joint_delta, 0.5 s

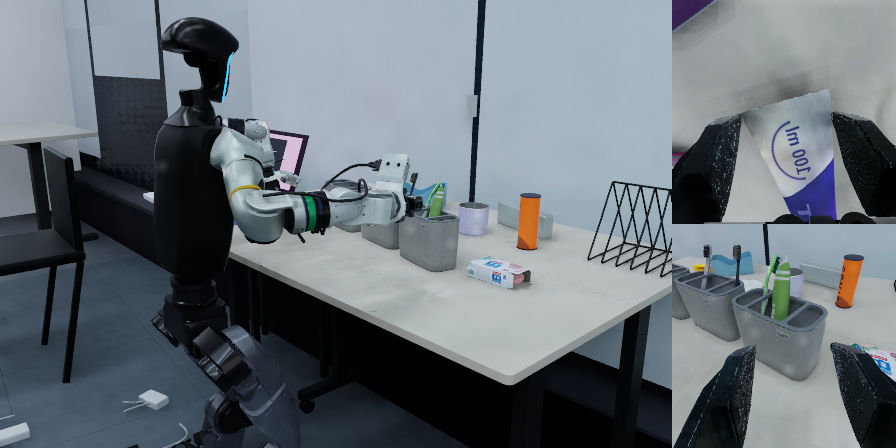R joints 21 -63 -32 -7 63 12 40, 276 -286 174, 88 46 -15, 46 -89 -2, 45. L joints -72 72 -67 14 -95 73 6, 282 242 41, 13 -3 -99, -29 -96 -1, 52. Camera -510 -1138 450, 56 78 -27, 81 -59 -1

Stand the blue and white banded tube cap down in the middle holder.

R500500500500500500500501 L454517513498473561501459
